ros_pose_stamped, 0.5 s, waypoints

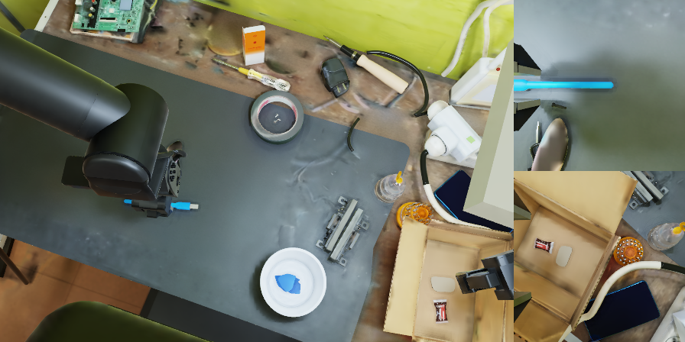R 312 -323 179, 0 1 -100, 61 -79 0, 69. L 263 196 40, 0 0 -100, 97 26 0, 23. Camera 157 -23 873, 25 10 -96, 36 -93 0
right_pose: {position: {x: 0.3121, y: -0.3232, z: 0.1793}, orientation: {x: -0.947, y: -0.322, z: -0.002, w: 0.003}}
right_gripper: {position: 0.0693}
left_pose: {position: {x: 0.2635, y: 0.1961, z: 0.0404}, orientation: {x: 0.609, y: 0.793, z: 0.001, w: 0.000}}
left_gripper: {position: 0.0234}

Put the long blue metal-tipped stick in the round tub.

right_pose: {position: {x: 0.3124, y: -0.3230, z: 0.1795}, orientation: {x: -0.947, y: -0.321, z: -0.001, w: 0.003}}
right_gripper: {position: 0.0703}
left_pose: {position: {x: 0.2616, y: 0.1954, z: 0.0184}, orientation: {x: 0.608, y: 0.794, z: -0.002, w: 0.001}}
left_gripper: {position: 0.0197}
